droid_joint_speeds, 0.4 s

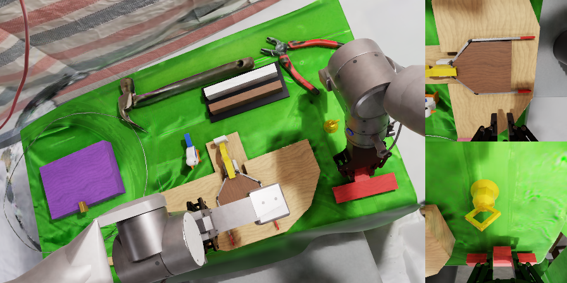R joints 36 26 -69 -48 123 64 -55, 282 -233 24, -41 2 -91, -5 -100 0, 26. L joints -60 18 115 -88 -52 59 -5, 274 51 82, -1 0 -100, -100 -3 1, 13. Camera 278 -105 713, 21 16 -96, -29 -93 -22

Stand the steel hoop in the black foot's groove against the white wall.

[0.09, 0.59, -0.17, -1.14, 0.38, -0.49, -0.34, 1.00, 0.03, 0.30, -0.13, -0.16, -0.49, 0.03, 0.48, 0.79]
